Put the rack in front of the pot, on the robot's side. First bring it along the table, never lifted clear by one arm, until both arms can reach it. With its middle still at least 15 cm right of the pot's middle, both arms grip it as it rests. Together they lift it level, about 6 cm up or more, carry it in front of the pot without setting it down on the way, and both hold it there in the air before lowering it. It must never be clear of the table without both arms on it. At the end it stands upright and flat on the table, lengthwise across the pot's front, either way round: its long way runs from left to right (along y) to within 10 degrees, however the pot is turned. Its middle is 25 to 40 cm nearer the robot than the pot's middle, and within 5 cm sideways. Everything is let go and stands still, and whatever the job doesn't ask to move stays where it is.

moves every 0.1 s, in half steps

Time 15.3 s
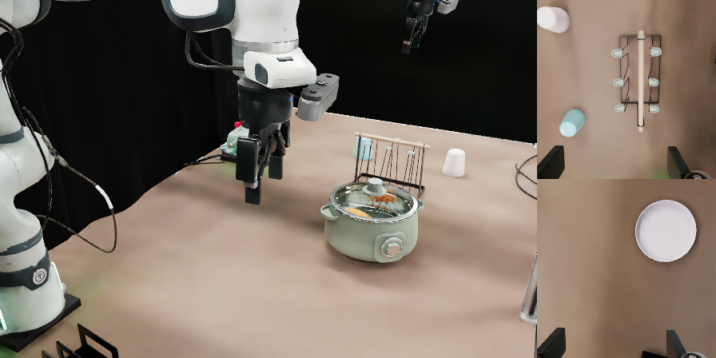C525 R499586422500600499466499406088e387519464 L609576642489599510448503415088e514520696

R488510503500502502460 L493502491500500500460
R476520503502502502460 L486502484500500500460
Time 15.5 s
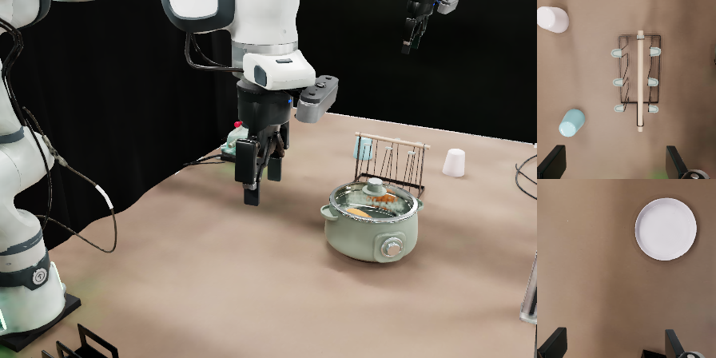C525 R497587422499600499465499406081e386519464 L608576642489599510448503415081e514520695

R457534508502504502460 L475504473498498498460
R451538509502504502460 L469504469498498498460
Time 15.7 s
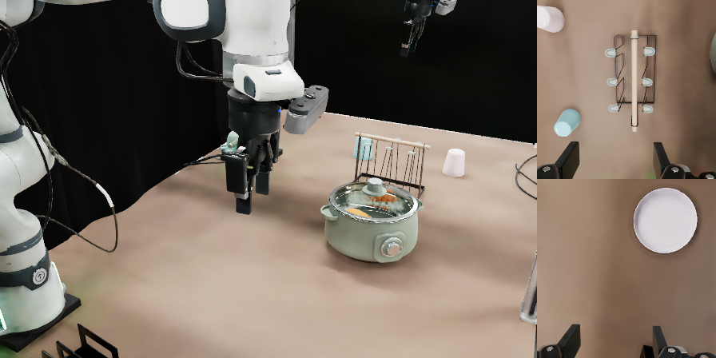C525 R493591422497600500464499407062e383518465 L605576639490599509448503415062e513520695

R446542513504504504470 L467506466498498498469
R449542511504506504480 L469508465498498498479
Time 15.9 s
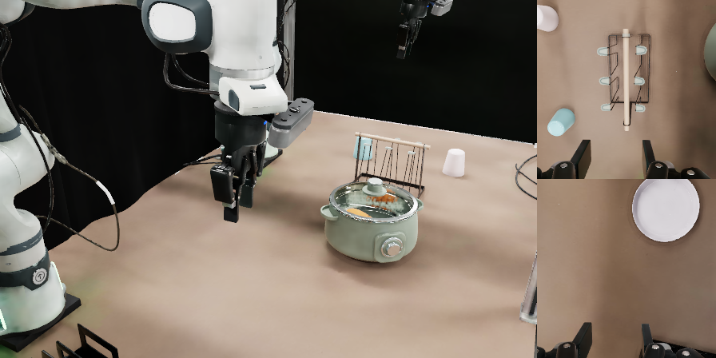C525 R487595424495600501462499407043e379517466 L602577635490599509449503414043e510519695

R449542509502506502489 L469508467496498498488
R446542513502504502500 L467506468
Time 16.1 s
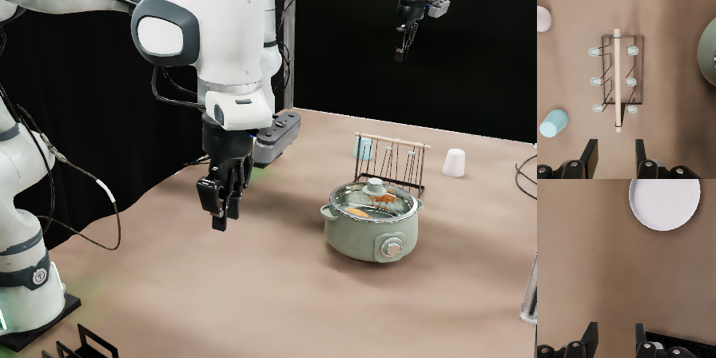C525 R482600425494600503461500408036e376517467 L599578631491599508449502414036e509519695

R446542513502504504500 L467504468498500496500
R449542509502506504500 L469506465
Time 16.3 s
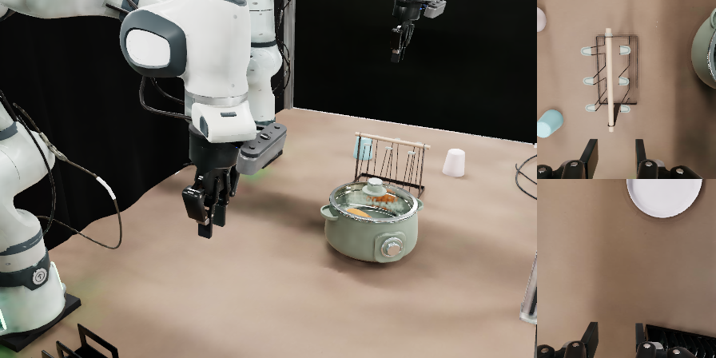C525 R476604426492600504459500409036e372517468 L596578628492599507449502414036e507519696

R449542507502506502500 L469508467498498498500
R447542511502504502500 L469506469
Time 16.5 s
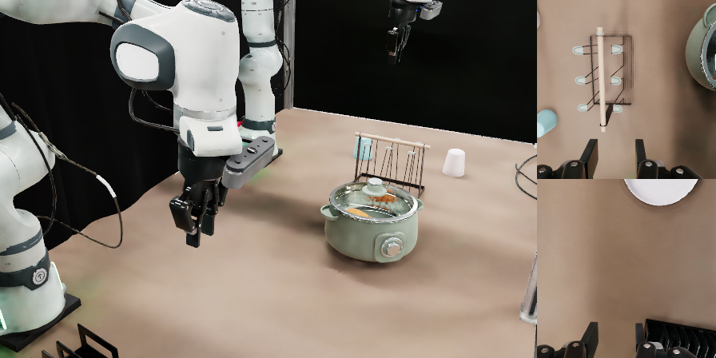C525 R471609427491599505457500410036e369517469 L592579624492599507449502414036e506518695

R447542511504504504500 L471506469496498498500
R449542511504506504500 L467506466
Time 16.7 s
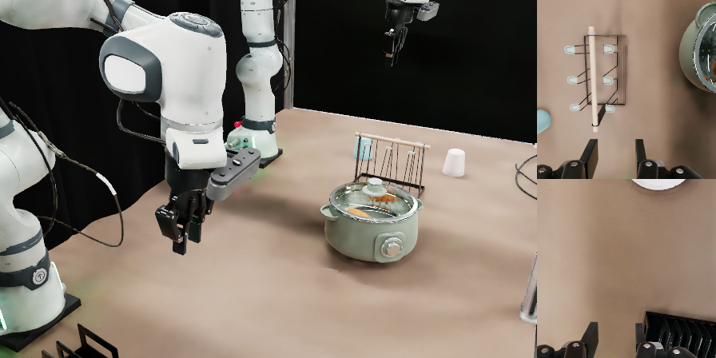C525 R465613428489599506455501410036e366517470 L589579621493600506450502413036e504518695

R449542509502506504500 L467506466498498498500
R449542511502504502500 L469506467498498498500
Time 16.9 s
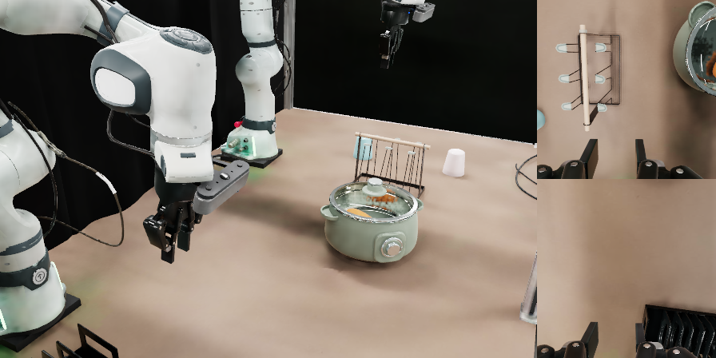C525 R460618429487599508454501411036e363517471 L586580617494600505450502413036e503518695

R447542511502504502500 L471506465
R449542509502506504500 L469508467496498498500
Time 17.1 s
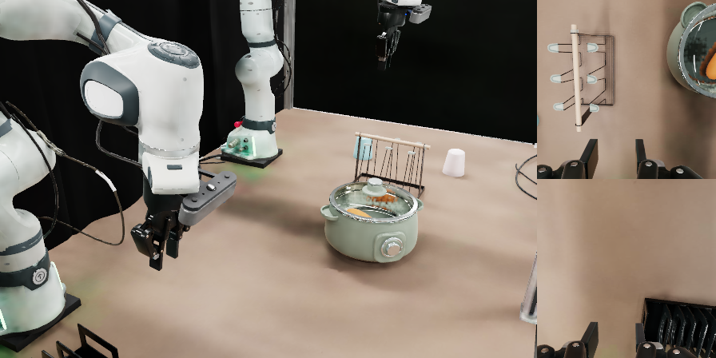C525 R454622430486599509452501412036e360517472 L583581614494600505451501413036e502518695

R447542509502506504500 L467506466
R449542511502504504500 L467506468498498496500
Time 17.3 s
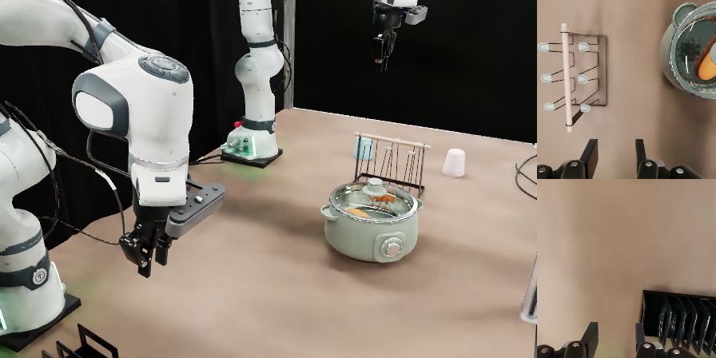C525 R449626431484598510450501413036e358517473 L579581610495600504451501413036e501518695

R447542509502504502500 L469506467
R447542509502504502500 L469506467498498498500
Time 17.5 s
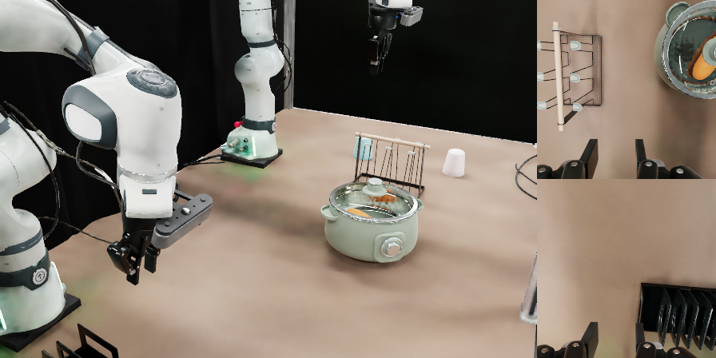C525 R443631432483598511449501414036e356518474 L576582606496600503452501412036e500518695

R449542509502506504500 L471506469
R449542509502506504500 L471506467496498498500
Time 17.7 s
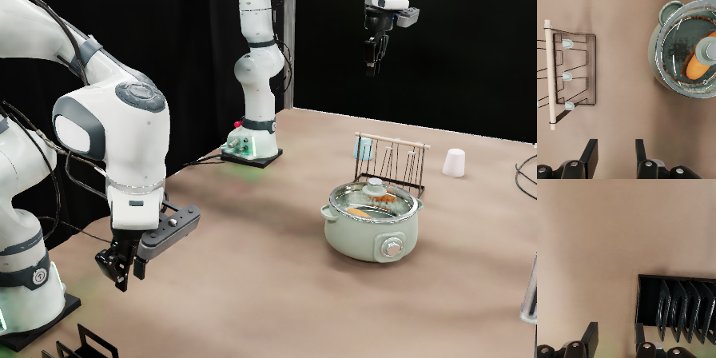C525 R438635434481597513447501415036e354518475 L573582603496600503452501412036e500518695

R449542509502504504500 L469508465
R447542509502504502500 L467508466
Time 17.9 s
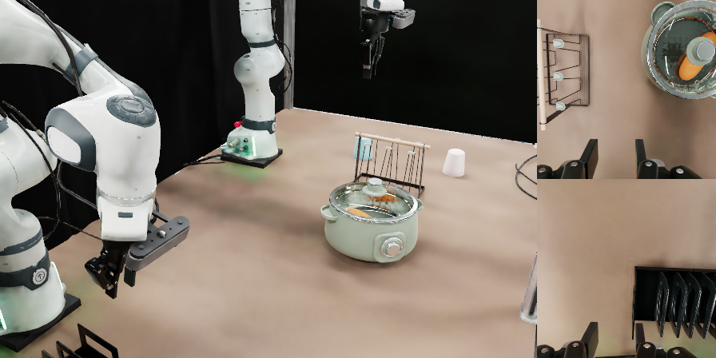C525 R432640435479597514445501416036e352519476 L570583600497600502452500412036e499518694

R469524505 L482504482
R476520503502502500500 L486502482498498498500
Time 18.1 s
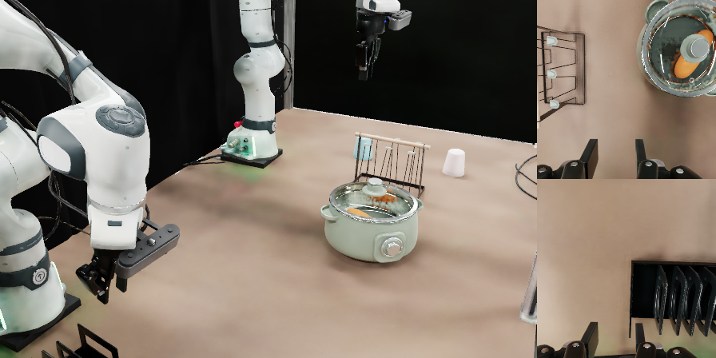C525 R429642435479597515445501417036e351519476 L568584598498600502453500412036e499518694

R473520505502502502500 L486502480
R465528506502504504500 L480504476
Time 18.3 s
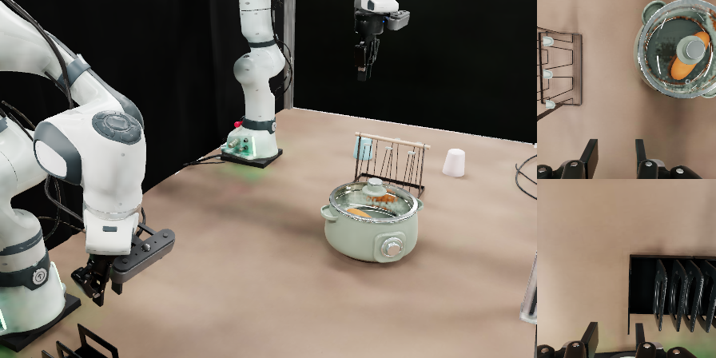C525 R426645436478596516443501418036e351519476 L566584596498600501453500412036e499518694

R482516502 L489504487
R486510501 L497502492
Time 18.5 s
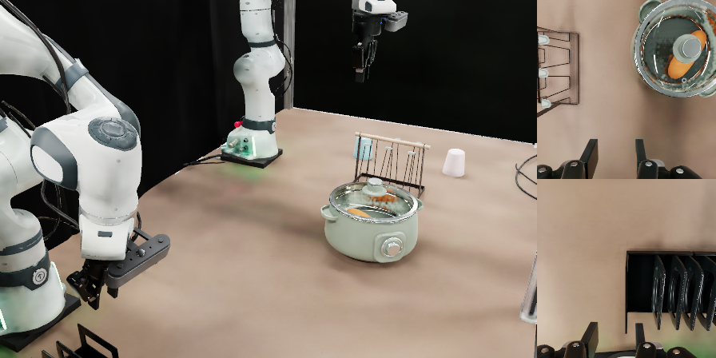C525 R424646436478596516443500418036e350519477 L565584594498600501453500412036e499518693

R484510502 L493502489498500498500
R481514504500502500500 L489500487
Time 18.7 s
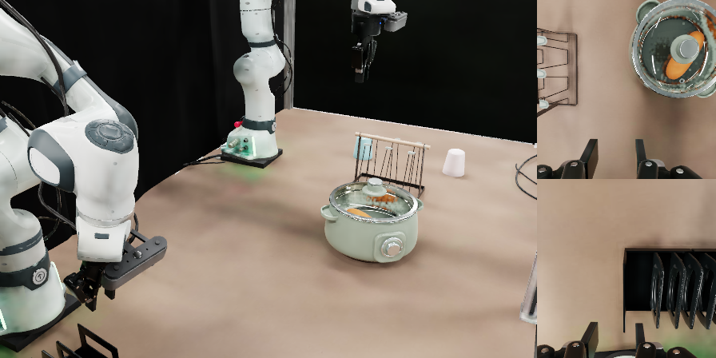C525 R423647436477596516443500418036e350519477 L564584593498600501453500412036e499518693

R486512503 L491502491
R490510499502502502500 L494502495
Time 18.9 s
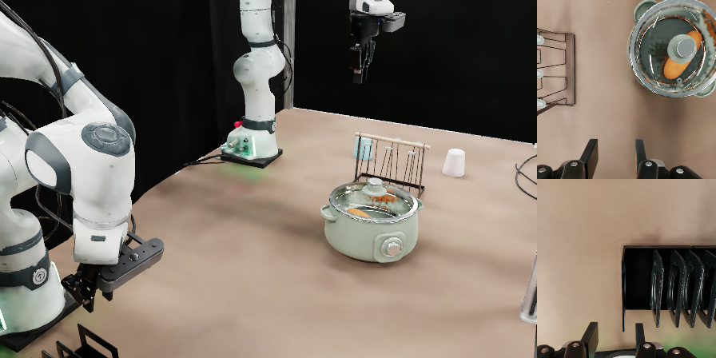C525 R421649437477596517442501419036e349519477 L563584592499600500453500412036e499518693

R488510501 L495500493
R488510501 L495502491
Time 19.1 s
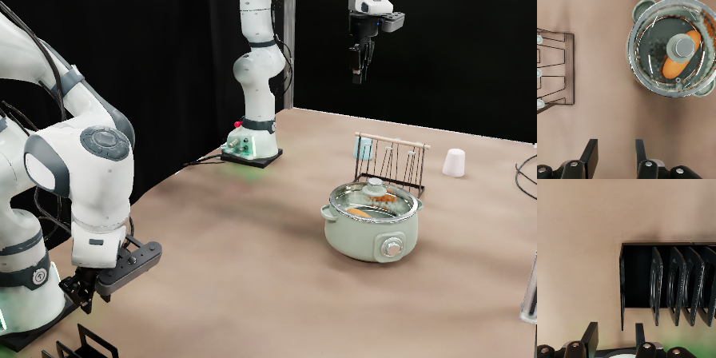C525 R420650437476596518442501419036e350519477 L562585592499600500453500412036e499518693

R490508501 L495502491
R494506499 L498502496
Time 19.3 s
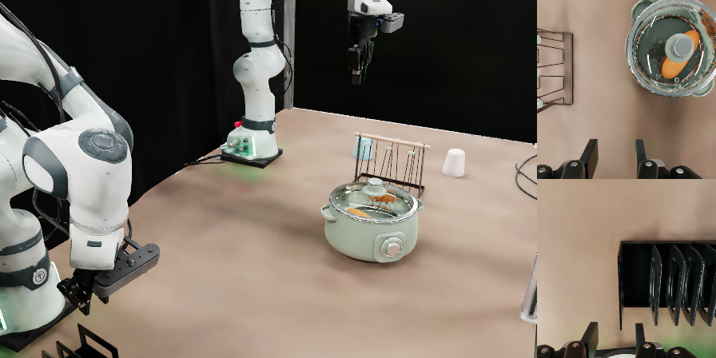C525 R419650437476596518442501419036e349519477 L562585591499600500453500412036e499518693

hold
hold
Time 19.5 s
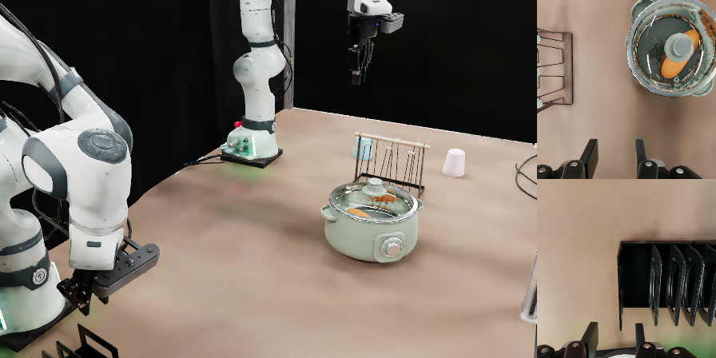C525 R419651437477596517442501419036e349519477 L562585591499600500453500412036e499518693

hold
R492518503500500502500
R487536511502500502500
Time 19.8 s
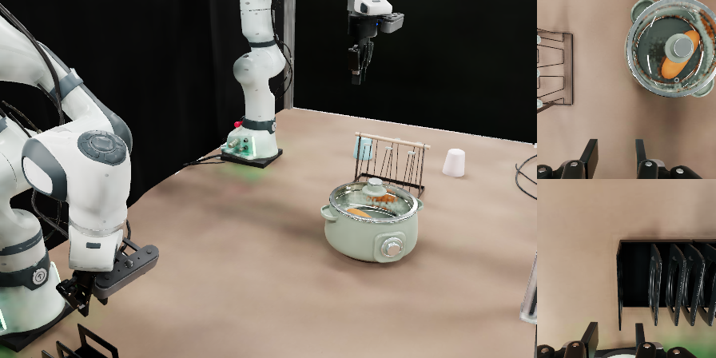C525 R418652438476595518442500419036e350519477 L562585591499600500453500412036e499518693

R485558512504498504500
R489564511504498504500
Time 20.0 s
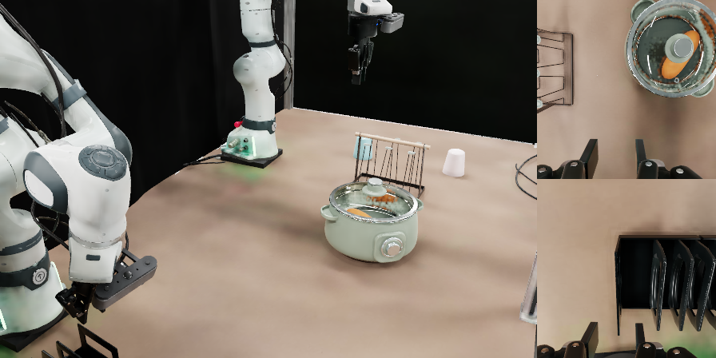C525 R416659439474595519442500418036e354518475 L562585591499600500453500412036e499518693

R495540506
R502534504502500502500
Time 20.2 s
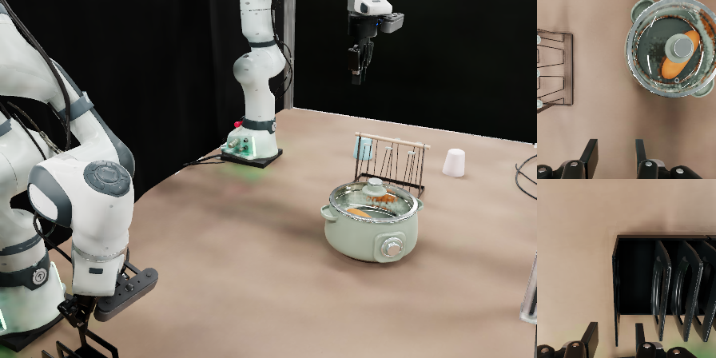C525 R416663440473594519443500418036e359517472 L562585591499600500453500412036e499518693

R502534504
R500546504504498502500
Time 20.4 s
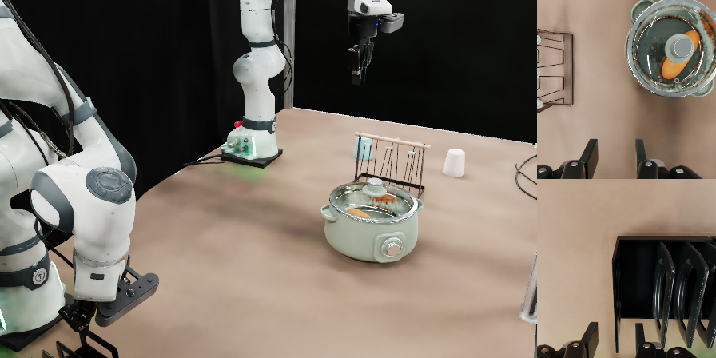C525 R415667440472594520443500418036e363517470 L562585591499600500453500412036e499518693

R500528502
R504516500
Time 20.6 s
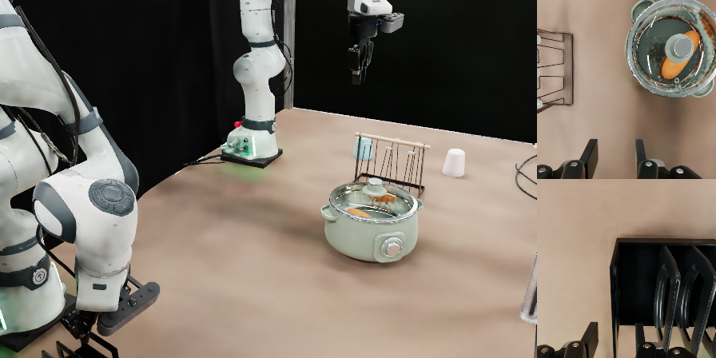C525 R415670440472594520443501418036e367517468 L562585591499600500453500412036e499518693

R504514500
R502522502
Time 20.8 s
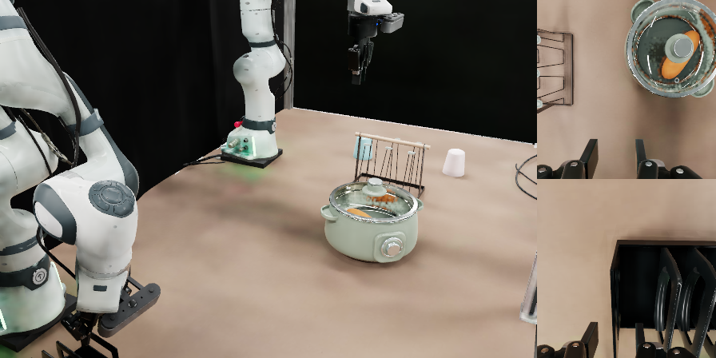C525 R415671440472594520443501418036e369517467 L562585591499600500453500412036e499518693

R502522500
R502516500
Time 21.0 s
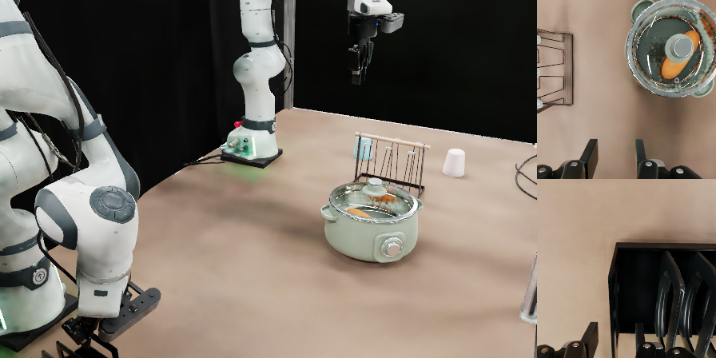C525 R415673440472594520443501418036e371517466 L562585591499600500453500412036e499518693

R502514500
R502514502
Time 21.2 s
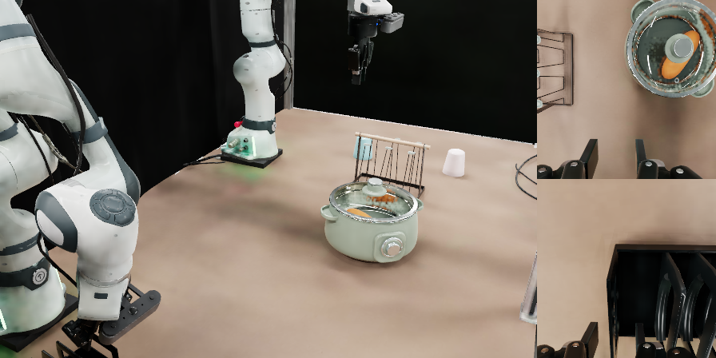C525 R415674440472594520443501418036e373517465 L562585591499600500453500412036e499518693

R502514502
R502508502500502500464
